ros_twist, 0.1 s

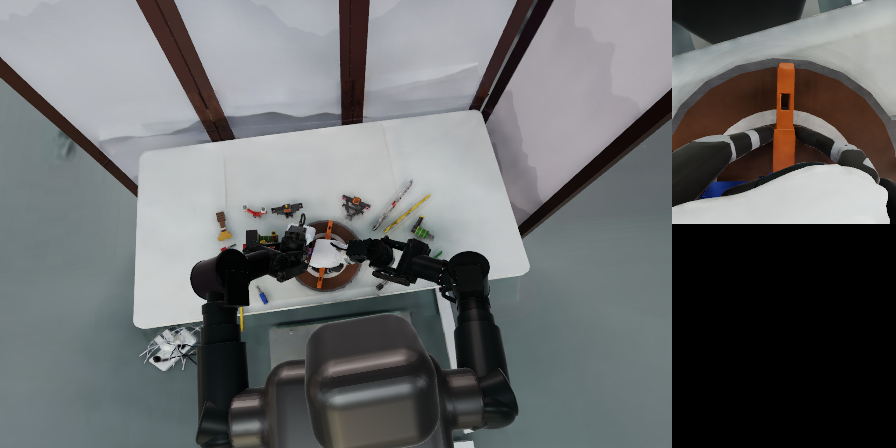R 358 53 38, -24 7 -97, 21 98 2, 15, tips -29 135 182, -35 166 190, -34 130 137, -57 133 135, -75 133 133. L 424 89 35, -38 -15 -91, 89 -34 -31, 21, tips 47 130 181, 53 167 189, 48 129 136, 70 130 131, 89 132 128. Camera 40 19 1244, 36 -2 -93, -8 -100 -2

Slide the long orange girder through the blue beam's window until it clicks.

right_twist: {linear: {x: -0.001, y: -0.003, z: 0.003}, angular: {x: 0.00, y: 0.00, z: 0.00}}
right_gripper: {position: 0.022}
right_thumb: {thumb_x: 0.000, thumb_y: 0.000, thumb_z: 0.000}
right_index: {index_x: 0.000, index_y: 0.000, index_z: 0.000}
right_middle: {middle_x: 0.000, middle_y: 0.000, middle_z: 0.000}
right_ring: {ring_x: 0.000, ring_y: 0.000, ring_z: 0.000}
right_little: {little_x: 0.000, little_y: 0.000, little_z: 0.000}
left_twist: {linear: {x: 0.000, y: 0.000, z: 0.000}, angular: {x: 0.00, y: 0.00, z: 0.00}}
left_gripper: {position: 0.000}
left_thumb: {thumb_x: 0.000, thumb_y: 0.000, thumb_z: 0.000}
left_index: {index_x: 0.000, index_y: 0.000, index_z: 0.000}
left_middle: {middle_x: 0.000, middle_y: 0.000, middle_z: 0.000}
left_ring: {ring_x: 0.000, ring_y: 0.000, ring_z: 0.000}
left_little: {little_x: 0.000, little_y: 0.000, little_z: 0.000}
